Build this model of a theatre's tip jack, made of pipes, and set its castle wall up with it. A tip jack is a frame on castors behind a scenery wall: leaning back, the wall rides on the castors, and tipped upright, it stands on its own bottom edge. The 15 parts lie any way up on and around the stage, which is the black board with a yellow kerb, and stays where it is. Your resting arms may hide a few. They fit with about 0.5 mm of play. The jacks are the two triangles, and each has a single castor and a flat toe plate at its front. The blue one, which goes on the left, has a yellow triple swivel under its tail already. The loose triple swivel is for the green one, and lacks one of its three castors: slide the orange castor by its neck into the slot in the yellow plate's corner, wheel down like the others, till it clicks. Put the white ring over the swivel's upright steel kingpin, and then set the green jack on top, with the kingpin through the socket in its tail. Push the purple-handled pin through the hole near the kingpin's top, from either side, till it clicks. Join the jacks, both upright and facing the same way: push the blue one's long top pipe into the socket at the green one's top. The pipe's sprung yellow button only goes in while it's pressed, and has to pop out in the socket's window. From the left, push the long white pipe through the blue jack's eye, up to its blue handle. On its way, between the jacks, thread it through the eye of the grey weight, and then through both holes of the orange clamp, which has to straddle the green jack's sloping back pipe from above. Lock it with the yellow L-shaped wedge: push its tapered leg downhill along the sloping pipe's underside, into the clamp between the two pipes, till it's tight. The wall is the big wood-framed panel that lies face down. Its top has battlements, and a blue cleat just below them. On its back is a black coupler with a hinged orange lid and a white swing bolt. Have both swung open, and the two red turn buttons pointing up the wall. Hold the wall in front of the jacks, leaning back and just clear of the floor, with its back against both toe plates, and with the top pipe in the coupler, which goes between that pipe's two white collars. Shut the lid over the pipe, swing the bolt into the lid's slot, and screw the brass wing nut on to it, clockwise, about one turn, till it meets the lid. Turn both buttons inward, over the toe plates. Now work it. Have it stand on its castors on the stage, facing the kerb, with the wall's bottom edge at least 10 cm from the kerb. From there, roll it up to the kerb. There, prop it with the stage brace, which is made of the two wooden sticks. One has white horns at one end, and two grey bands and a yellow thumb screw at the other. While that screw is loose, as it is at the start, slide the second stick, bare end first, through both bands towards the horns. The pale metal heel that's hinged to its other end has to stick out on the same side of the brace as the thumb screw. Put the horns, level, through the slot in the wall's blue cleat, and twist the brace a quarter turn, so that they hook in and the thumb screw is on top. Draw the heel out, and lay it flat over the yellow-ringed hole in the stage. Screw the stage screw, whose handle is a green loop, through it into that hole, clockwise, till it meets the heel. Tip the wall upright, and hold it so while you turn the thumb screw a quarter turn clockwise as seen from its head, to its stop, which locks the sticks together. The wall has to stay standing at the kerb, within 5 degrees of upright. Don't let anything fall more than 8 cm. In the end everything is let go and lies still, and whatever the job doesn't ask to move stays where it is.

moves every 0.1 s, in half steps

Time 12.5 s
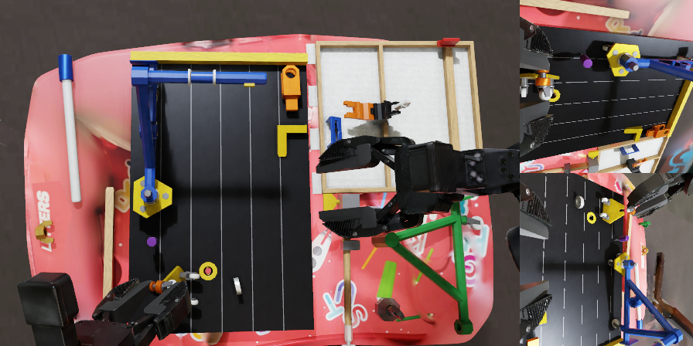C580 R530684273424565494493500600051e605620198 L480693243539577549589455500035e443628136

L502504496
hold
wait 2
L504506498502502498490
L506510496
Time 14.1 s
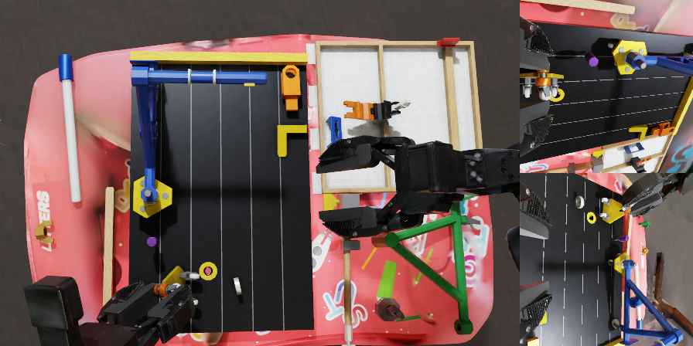C580 R530684273424565494493500600051e605620198 L481695241541577549589454498035e437628136

L502506500e460498506
L504504500e450496506
L504506498
L506506498
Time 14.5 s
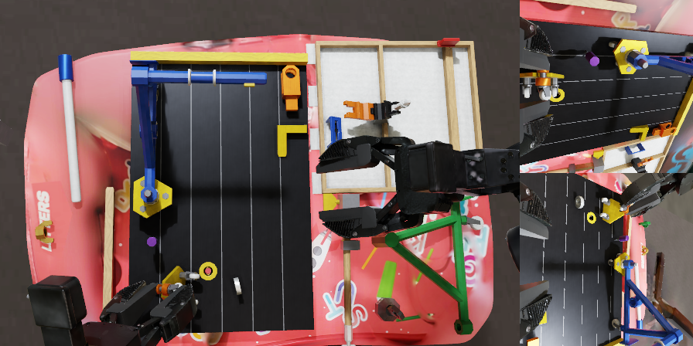C580 R530684273424565494493500600051e605620198 L482696242541577549589454498035e431627137

L502506500e472498505
L502504500e472498505
hold
hold
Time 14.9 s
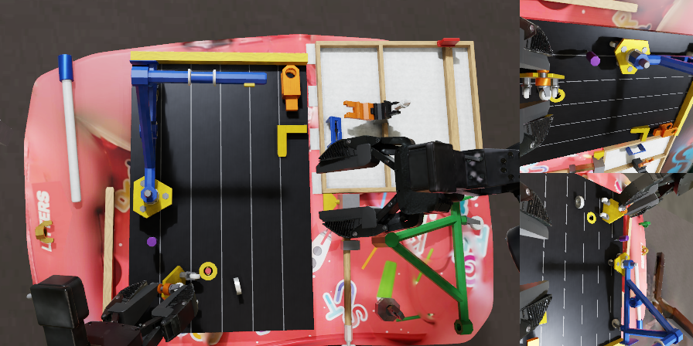C580 R530684273424565494493500600051e605620198 L482697242541577549589454498035e428627138

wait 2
L502502500
L502506500
L502506498
L502506498e474496507
L504508500e468496510
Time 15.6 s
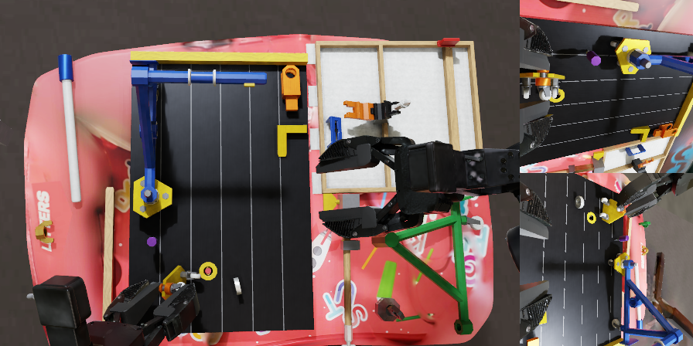C580 R530684273424565494493500600051e605620198 L483698242541576549589454498035e426627138

L504510498
L504510496
L502508496
L500506498
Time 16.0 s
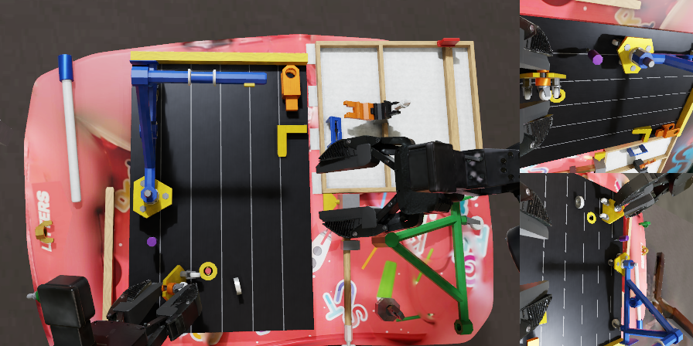C580 R530684273424565494493500600051e605620198 L484699242541576549589454498035e424627139

L500504498e488498505
L500504498e488498503
L500504496
L498504496
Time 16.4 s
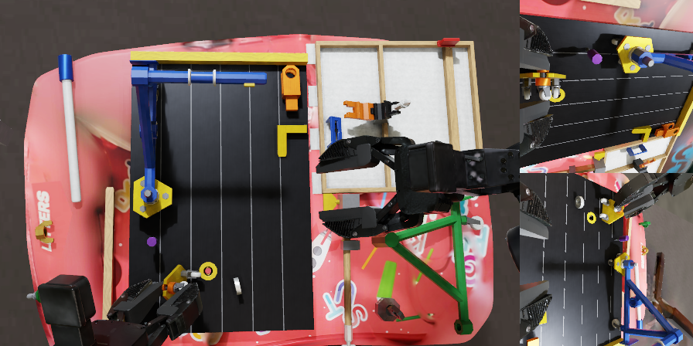C580 R530684273424565494493500600051e605620198 L484699242542576550588453498035e423627140

L498504496
L498504496
L498504496
L498504496
L498504496
L498504496
L498504498
L500504498
L500502498498500500514
L498502498498500500511
L500502500500500500508
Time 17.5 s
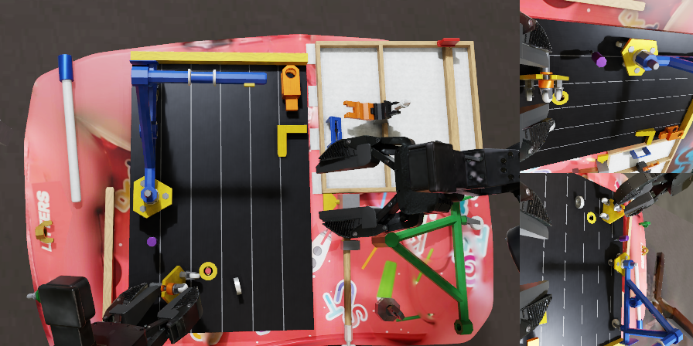C580 R530684273424565494493500600051e605620198 L483700241541577548589454498044e422627140

L502494506
L504494504
L504494504
L504494506
L494478496508508500500
L485462487512516499500
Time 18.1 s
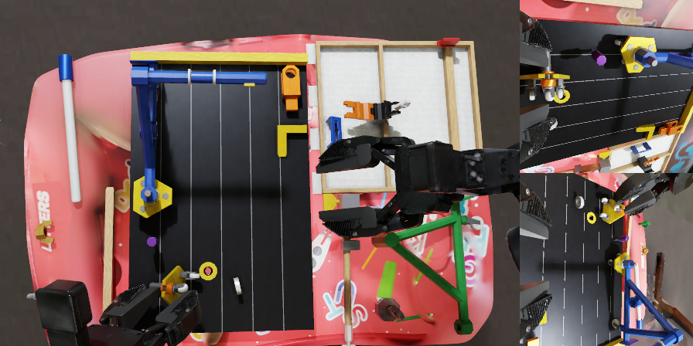C580 R530684273424565494493500600051e605620198 L482698239543576549588454493044e419625139

L481470489516524501500
L486480499520530503500
L488488501522532503500
L490488500522532501500
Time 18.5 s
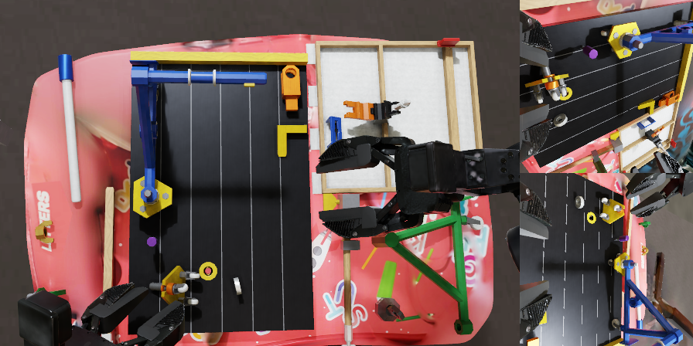C580 R530684273424565494493500600051e605620198 L479695238553569549585458468044e406619141

L488494499520532503495
L488492501520532503495
L488492503520530501495
L488494503520530501500
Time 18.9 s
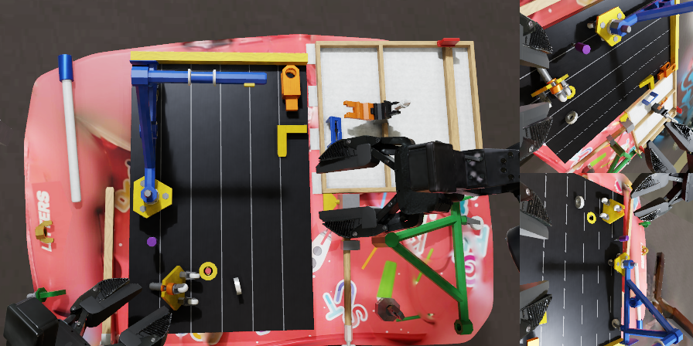C580 R530684273424565494493500600051e605620198 L476694238563564545575466444040e396614146

L488496503520532503500
L488494505522532503500
L488494507522532503500
L488496505520532501500
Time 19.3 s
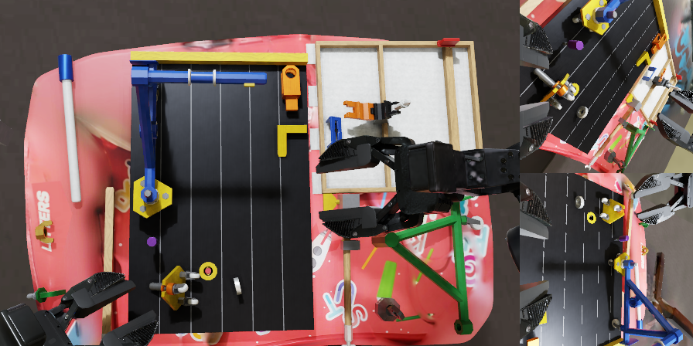C580 R530684273424565494493500600051e605620198 L473694237570560539562476425039e390610151

L488496507522530501500
L486496507522530503500
L488496505520532501494
L488496509520532501494
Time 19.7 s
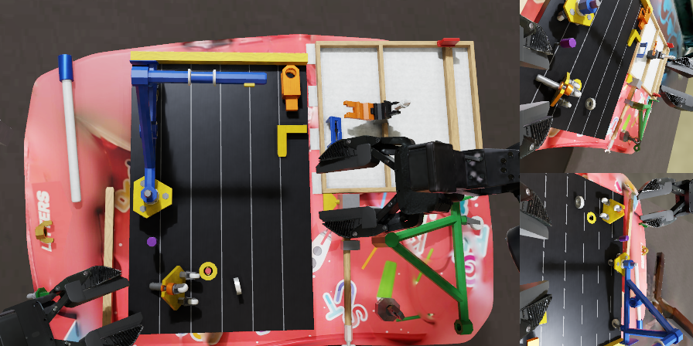C580 R530684273424565494493500600051e605620198 L470694238579555528540490409037e387610157

L488498509522530503495
L488498509522530503500
L492502506520532501500
L494506508522532501500
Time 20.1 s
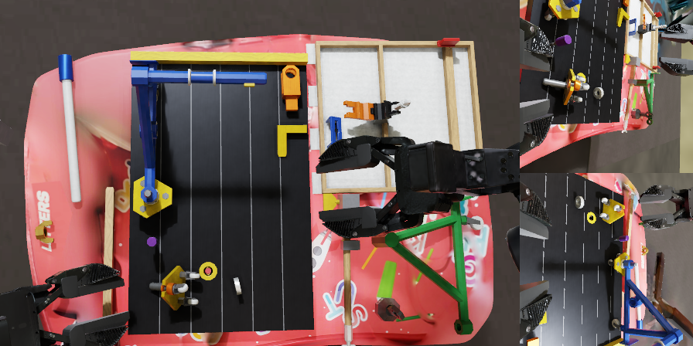C580 R530684273424565494493500600051e605620198 L467695238583553517517505402034e387612162

L502508510516520499500
L510510509508510500500
L514508507506508500500
L514506505506506498500
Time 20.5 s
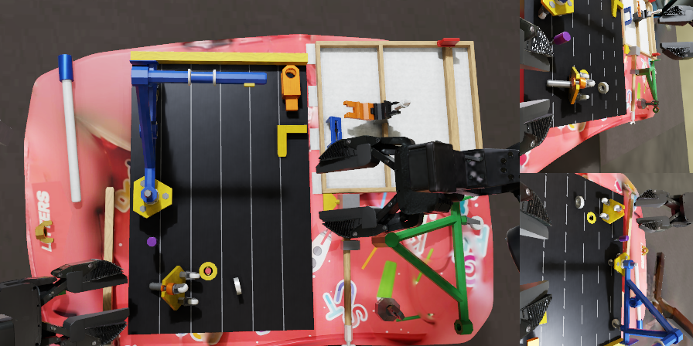C580 R530684273424565494493500600051e605620198 L467698238583553513509511401034e389615166

L514506505504506498500
L514506503504506498500
L512500507506504498500
L508498506
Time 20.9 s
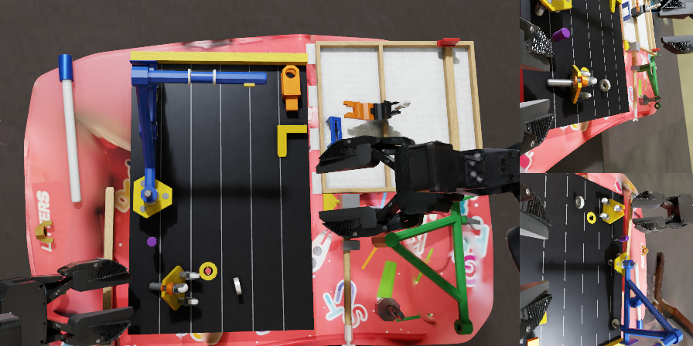C580 R530684273424565494493500600051e605620198 L468701238584553512506513401033e391617167

L508494506
L508494504
L508494504
L508492504
L508492504
L508492504
L506492504
L506494504
L504496504
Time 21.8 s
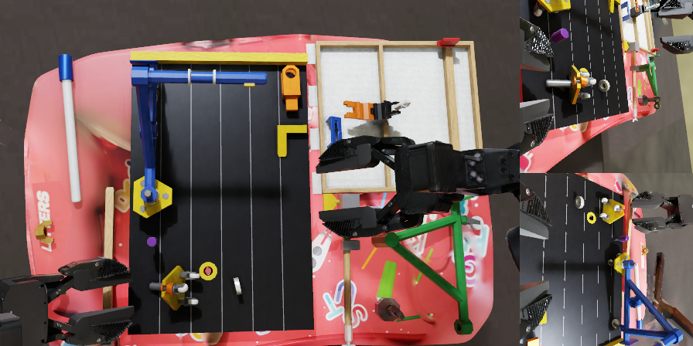C580 R530684273424565494493500600051e605620198 L469700239584553512506513401033e392618167

L506496504
L506494502
L504496502
L504496502
L504496502
L504496502
L504496502
L504496502
L504496502
L518506505500502500495
L532514506502502500495
L524510505
L518510505
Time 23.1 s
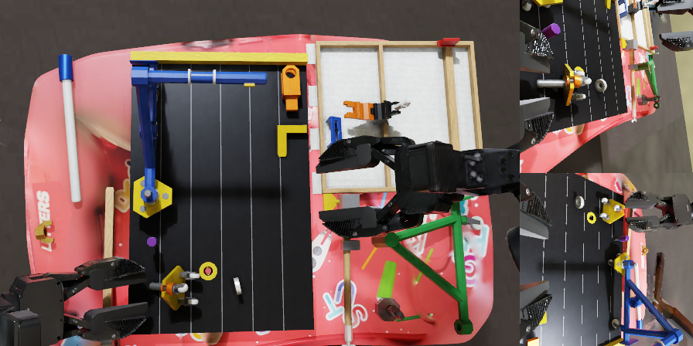C580 R530684273424565494493500600051e605620198 L473702239584553512505514401029e394620168

L518512507
L522510505502500502500
L516508505
L510502503
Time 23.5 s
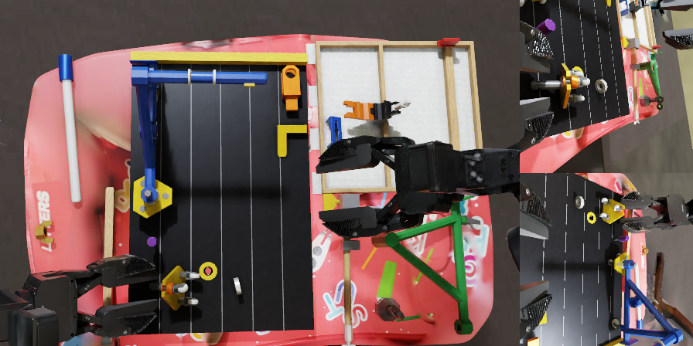C580 R530684273424565494493500600051e605620198 L476704240584553512505515401029e396622169

L510504503
L510508503
L514508503
L512508503
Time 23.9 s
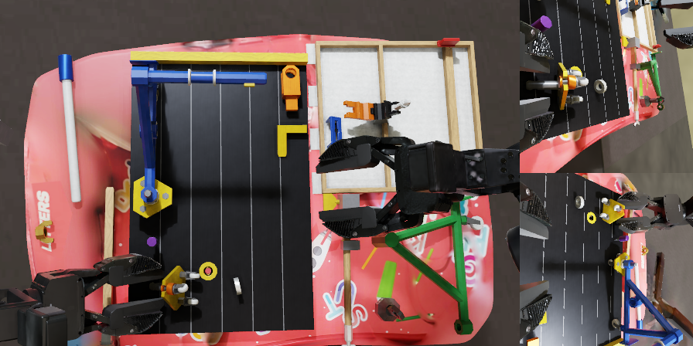C580 R530684273424565494493500600051e605620198 L478706240584553512505515401029e397623169

L508504502500500500470
L504500502500500500470
L502500502500500500480
L502500502500500500490
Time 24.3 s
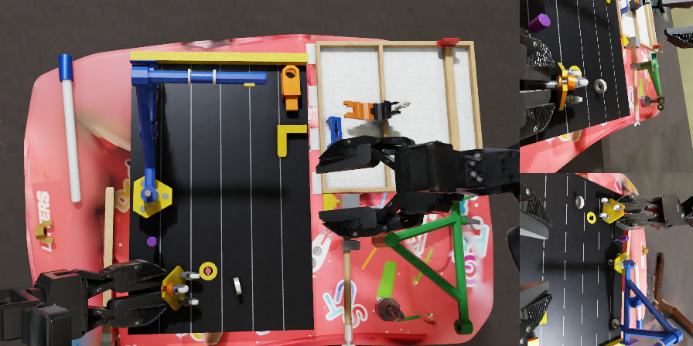C580 R530684273424565494493500600051e605620198 L479706240584553512505515401011e398624169

L502498502500500500490
L500498502500500500490
hold
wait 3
R530476495 L504472502506504504490
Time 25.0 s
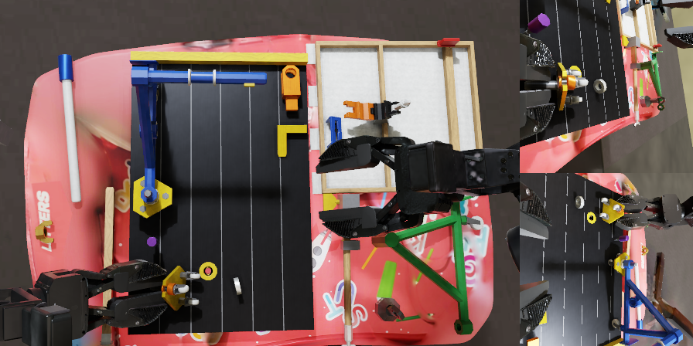C580 R531683273424565494492500600051e606619197 L479705241583554512504515401011e397623169

R562454491 L506446502514508507490
R572450492 L508454500521512511490
R560456491 L510478496521512515490
R546466492 L512488495517510511490
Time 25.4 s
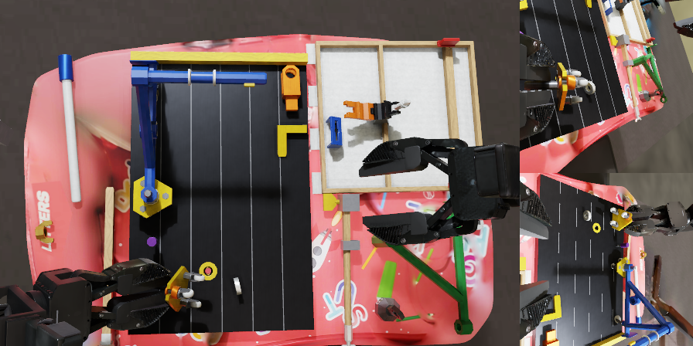C580 R543674271424565494493500600050e614612194 L481698241579559513495529404011e393619168

R548466494 L516490495517510511490
R554460489 L516494497519512515490
R550466494 L516492495517512511490
R524484497 L518490497521512513490
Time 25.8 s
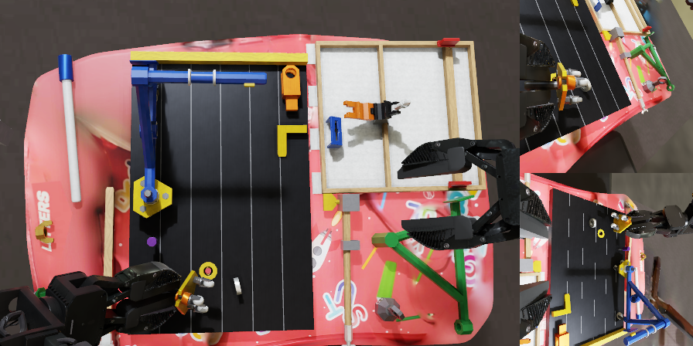C580 R552667270424565495493500600050e619607191 L484697241574565515484540410011e392618168

R504496498 L520490499525514517490
L526490495527518517490
L526492495527518519490
L526490497527516519490
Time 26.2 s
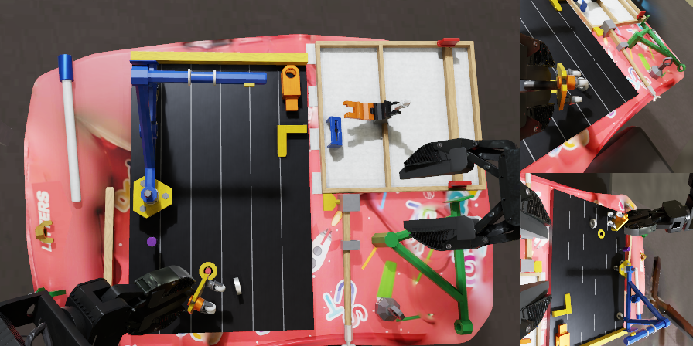C580 R553667270424565495493500600050e619607191 L488695240567572520467553422011e392618168

L528490497527516517490
L528492495527516517490
L530492497527516519490
L530492497527518519490
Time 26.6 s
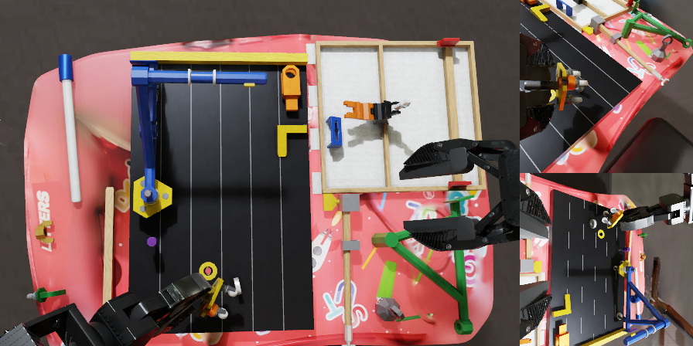C580 R553667270424565494493500600050e619607191 L492694240559576528450561439011e394620167

L532490496527518517490
L530492497527516517490
L530492497527516517490
L530492497525516517490
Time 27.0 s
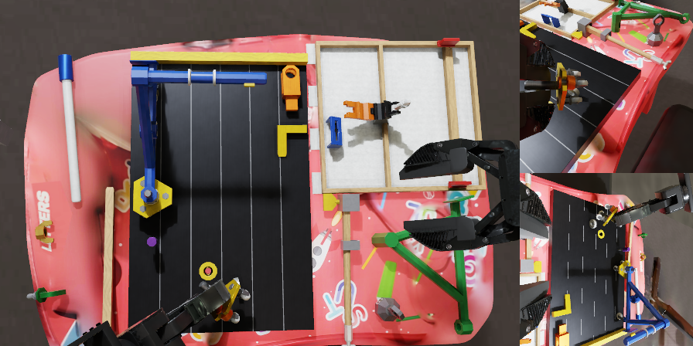C580 R553667270424565494493500600050e619607191 L497693240552577536435563458011e397622167

L530492497527516517490
L530492497527518517490
L530492495525518517490
L530490499527518517490
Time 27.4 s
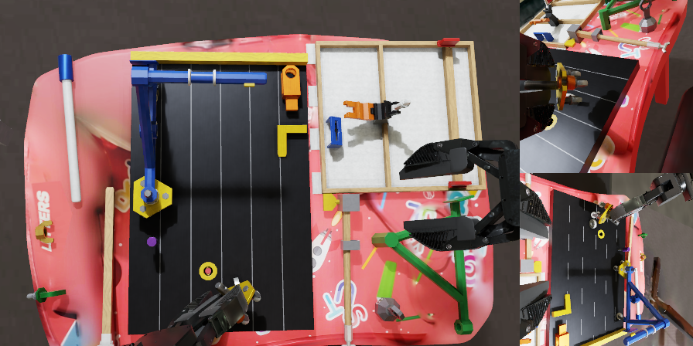C580 R553667270424565494493500600050e619607191 L502692239546576545422560479011e400625168

L532492496527518517490
L530494495527516519490
L530494495527516519490
L530494495527518517490
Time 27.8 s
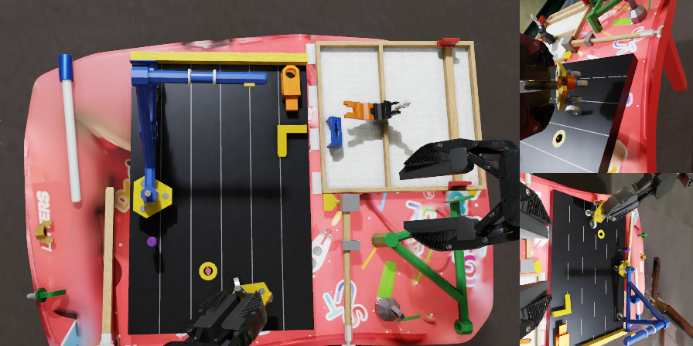C580 R553667270424565494493500600050e619607191 L507691239542572555413550501011e404628168

L528496497527518519490
L528496497527516519490
L530494497527516517490
L530496495525518519490
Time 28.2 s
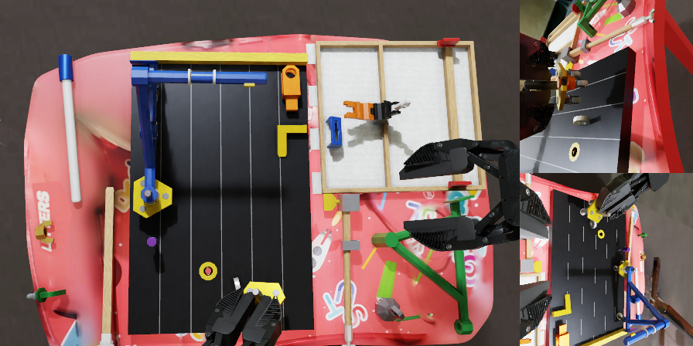C580 R553667270424565494493500600050e619607191 L512690239539566564409535520011e408630169

L528498495525518519490
L530496497527516519490
L528500497527516519490
L530500497527518517490
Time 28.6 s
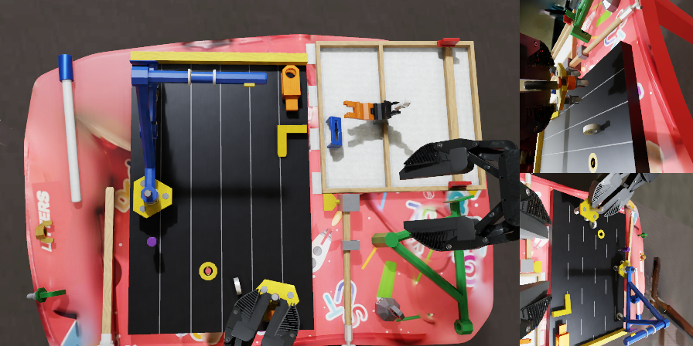C580 R553667270424565494493500600050e619607191 L517689238539558572408516536011e412632171

L528504497527518519490
L520510497519512513490
L512514497510506505490
L506514500506504504490
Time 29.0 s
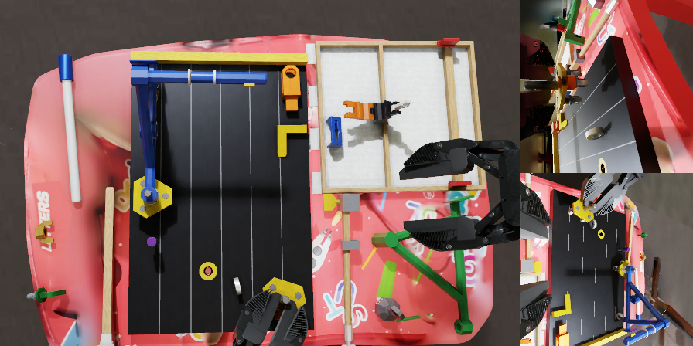C580 R553667270424565494493500600050e619607191 L520692238539552575410504544011e414634173

L508512498504504504490
L508512500506504504490
L508512500506504502490
L506510500504504502490
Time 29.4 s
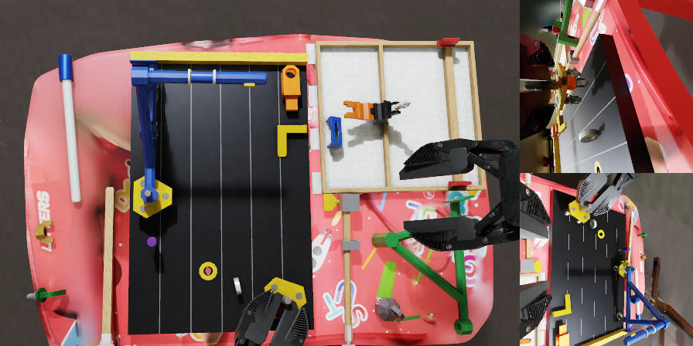C580 R553667270424565494493500600050e619607191 L521695238540551576411500547011e415634173

L504504500
L504498500
L504498500
L504498500
L504498500
L504498500
L504498500
L502498502
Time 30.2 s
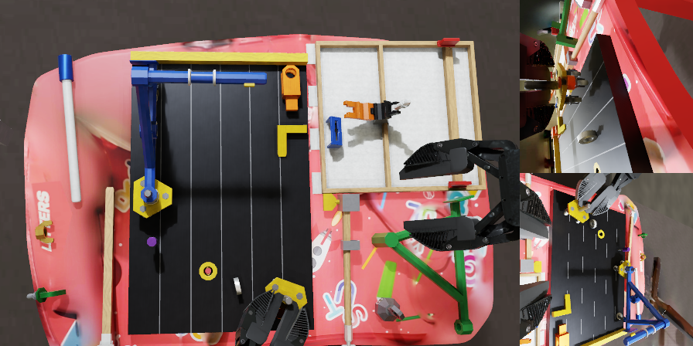C580 R553667270424565494493500600050e619607191 L521695238540550576412499547011e416634173

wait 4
L502506500500498498490
L502514498
L502516496
L500512496
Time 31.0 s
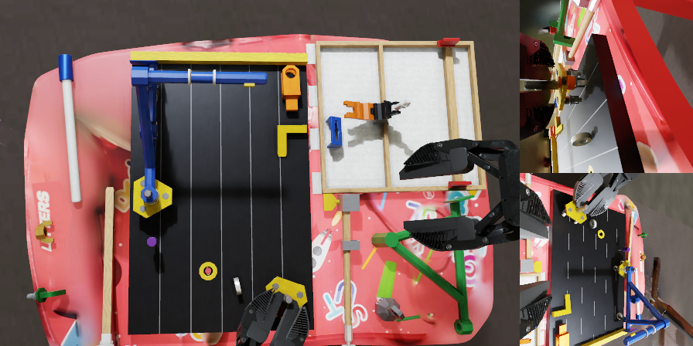C580 R553667270424565494493500600050e619607191 L522697238540550577411500546011e417635173

L500504498500500500514
L500502498500500500511
L502502498500500500509
hold
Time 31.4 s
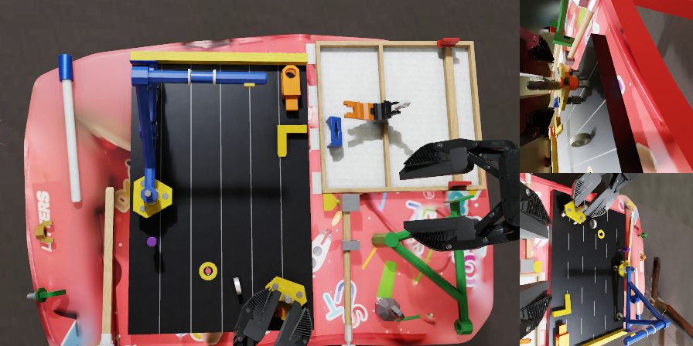C580 R553667270424565494493500600050e619607191 L522697238540550577411500546020e417635173

hold
L498502496
hold
L483486477498508502505
L468472456498516504505
L472484467498512504500
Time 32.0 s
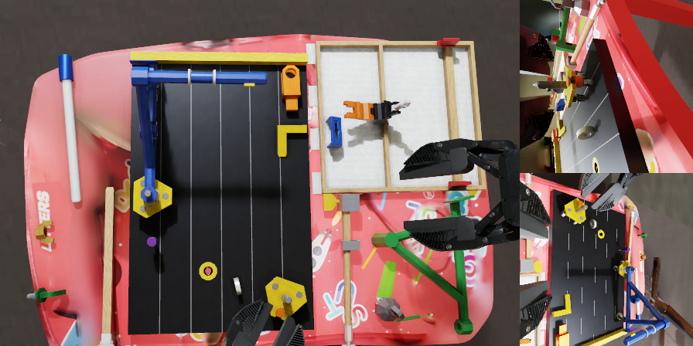C580 R553667270424565494493500600050e619607191 L518694233544551574414499552024e410631173

L473490487496520504507
L464490498494532506506
L448494511497534510509
L453492514497534510507
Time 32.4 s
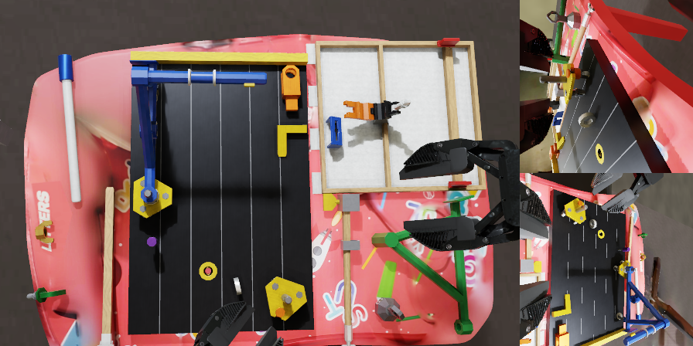C580 R553667270424565494493500600050e619607191 L512693232558556560429499570032e397623179

L453494518497536510509
L451494522496536508507
L451496524499534510509
L451498524499534510507
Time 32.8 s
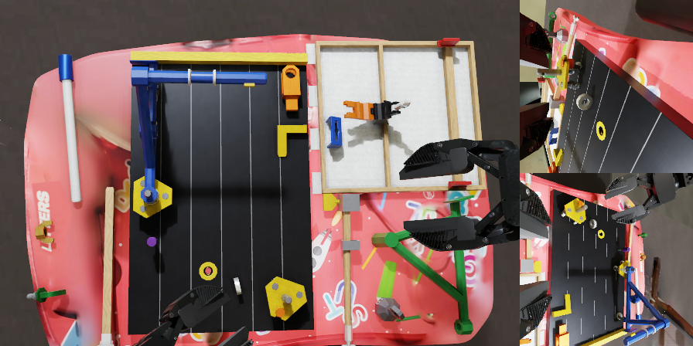C580 R553667270424565494493500600050e619607191 L504692234568561540451498587042e387613187

L455498524496532508505
L457502528498528508500
L467504522500520508500
L481512517500512506500
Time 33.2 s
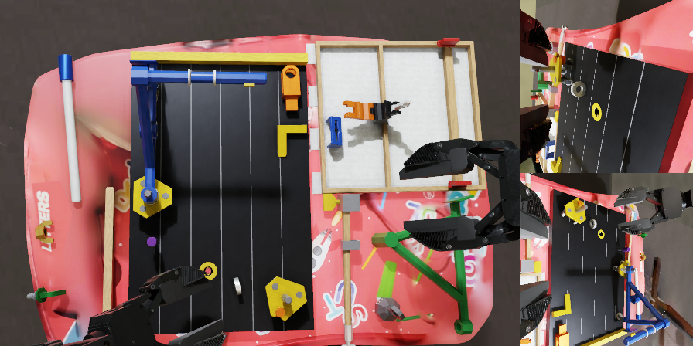C580 R553667270424565494493500600050e619607191 L498692237572565526467498594045e383607191

L493516510498508504500
L496518508500506502500
L498516504500506502500
L498516502498506502500
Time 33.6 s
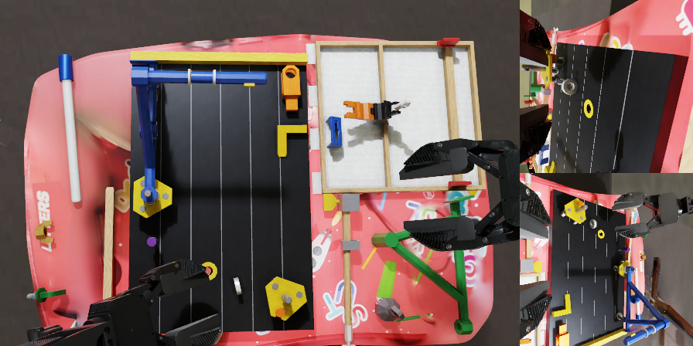C580 R553667270424565494493500600050e619607191 L497696238572566521473499596045e385608193

L500514506498506502500
L498516506500506502500
L498510504
L498504500
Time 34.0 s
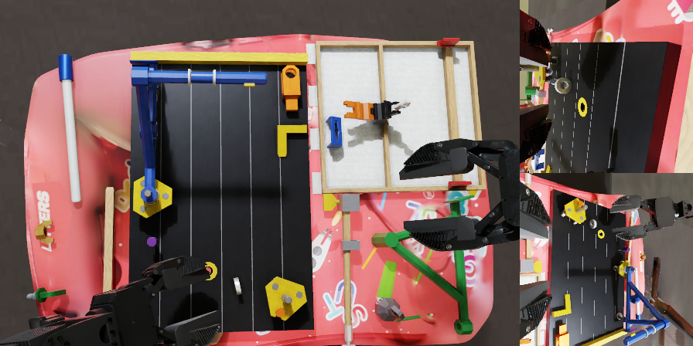C580 R553667270424565494493500600050e619607191 L497698239572567519476499597045e386609195

hold
hold
L512512503
L524522507498500502500
L518518505
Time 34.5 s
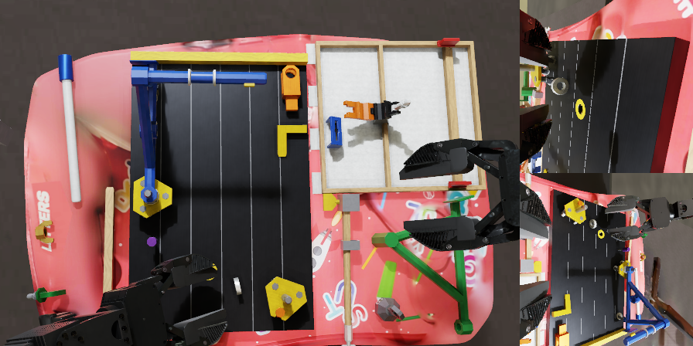C580 R553667270424565494493500600050e619607191 L500700240572567518476499597045e388611196

L514514505
L512518505
L514516503
L510516503
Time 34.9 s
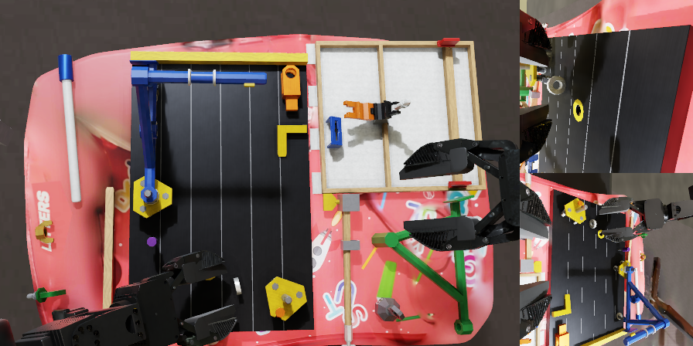C580 R553667270424565494493500600050e619607191 L503703241571568518476499597045e391614197

L506510502
L506508500
L506512502
L508514502
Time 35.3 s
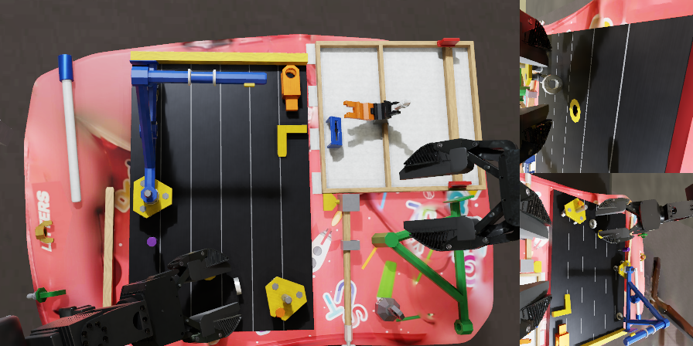C580 R553667270424565494493500600050e619607191 L504705242571568518476499597045e393615198

L510512500
L506506498498498500463
L500504498498498500463
L498502500500500500472
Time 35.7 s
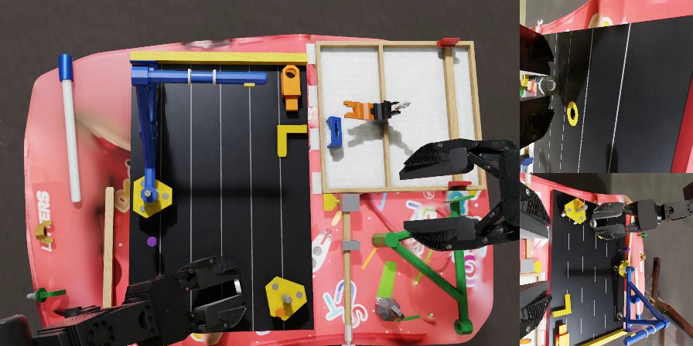C580 R553667270424565494493500600050e619607191 L505706241571568518476500597023e394616198

L498502500500500500486
L498502500500500500486
L498502500500500500486
hold
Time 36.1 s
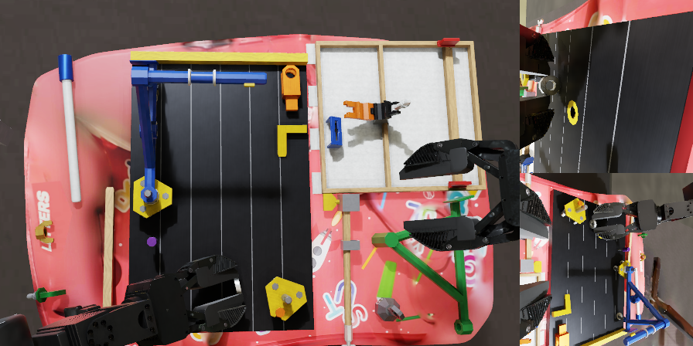C580 R553667270424565494493500600050e619606190 L505706242571567518476499597023e394616198

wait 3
R517516487495510488500 L500476498492494502490
R533532474491520476500 L500452498486488505490
R536538464489522473494 L504454506482482505490
R532536464489522475494 L504472508476478507490
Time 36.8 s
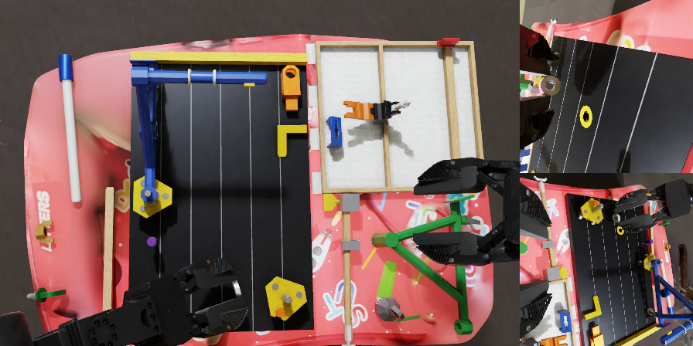C580 R559673265435576500508506599048e623600186 L505700241566573517465510593023e393615199

R532536464489524475493 L508480504472476507490
R532536466489524473495 L512480503474476507490
R532536464489522473494 L510482501474478507490
R532534466489522475500 L512482499474478505490
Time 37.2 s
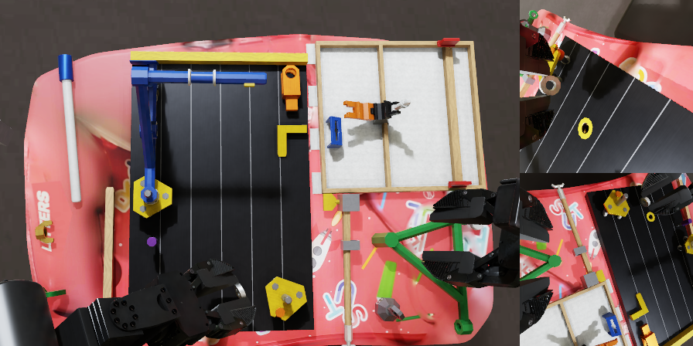C580 R567681259452588504528511595041e626596183 L506697240559580512449525582023e398619202

R532536466489522475495 L510484505474476507490
R532538468489522475500 L510486501472476507490
R528540469489524475500 L512484503472476505490
R527542471489524475500 L510488501472476507490
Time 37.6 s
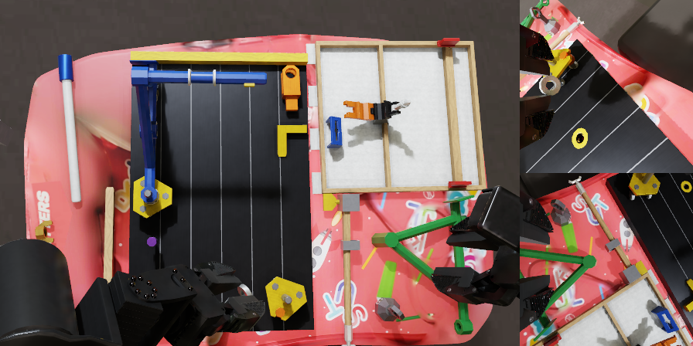C580 R575690252472596503547511588037e624599183 L507695240552585506433536565023e405623204

R513552477491518480500 L510488501474476507490
R505564486493516482500 L512488499474478505490
R503546490494510490500 L508492500484486503490
R498516496 L508492500482486505490
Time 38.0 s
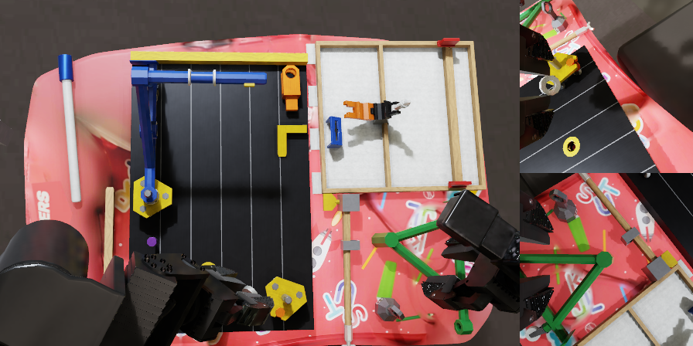C580 R577699249481598501556510583037e620606186 L509693240548588499423542549023e411626206

R502502504 L508490500476480507490
L514486501474476505490
L512488501472476507490
L514488499472476507490
